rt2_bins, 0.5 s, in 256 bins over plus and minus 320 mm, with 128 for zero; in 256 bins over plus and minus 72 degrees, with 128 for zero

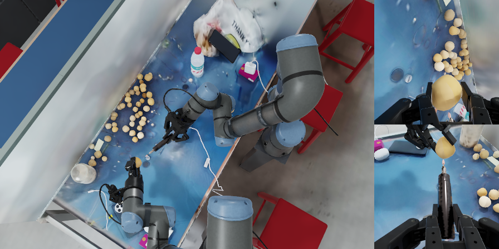R 434 -5 143, 25 70 -67, 94 -34 0, 24. L 500 155 134, 50 -61 -61, 52 -36 78, 42. Camera 199 181 1413, 15 -22 -96, -86 -51 -2

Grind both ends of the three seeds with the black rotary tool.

0 128 128 128 128 128 128 254 145 142 118 165 98 97 252
